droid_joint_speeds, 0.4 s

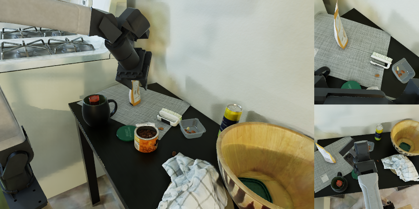R joints -6 86 73 -37 -17 -32, 381 -13 206, 64 23 -73, 48 -86 15, 49. Camera 1 -464 503, 62 59 -52, 71 -70 6

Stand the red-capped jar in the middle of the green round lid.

[0.28, -0.11, 0.00, -0.33, -0.03, -0.13, 0.34]
